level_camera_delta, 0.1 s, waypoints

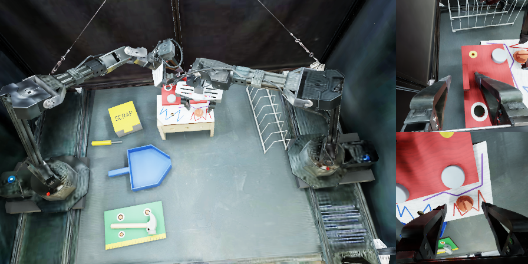R -10 828 477, -2 100 0, 98 2 -18, 59. L -73 813 608, 79 61 7, 8 0 -100, 40. Camera 983, -1 91 42, 100 2 0

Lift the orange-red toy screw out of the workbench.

R500505498499498497500 L504506496500501501500
